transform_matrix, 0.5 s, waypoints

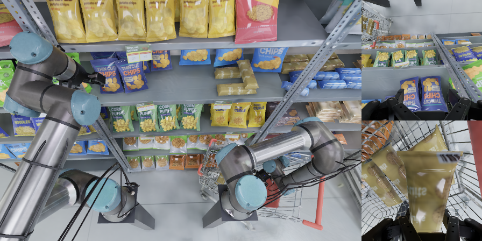R 208 -541 -590, -25 49 -84, -80 -59 -11, 60. L 366 331 309, 45 -2 -89, 2 100 -1, 88. Camera -160 -4 877, 53 -1 -85, -2 -100 1
right matrix: 0.552 -0.796 -0.247 0.208 -0.639 -0.594 0.488 -0.541 -0.536 -0.112 -0.837 -0.590; gripper: 0.060
left matrix: -0.890 0.024 0.455 0.366 0.018 1.000 -0.018 0.331 -0.455 -0.008 -0.890 0.309; gripper: 0.088

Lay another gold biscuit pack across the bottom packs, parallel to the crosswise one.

right matrix: 0.013 -1.000 0.026 0.271 -0.840 0.003 0.542 -0.495 -0.542 -0.029 -0.840 -0.394; gripper: 0.059
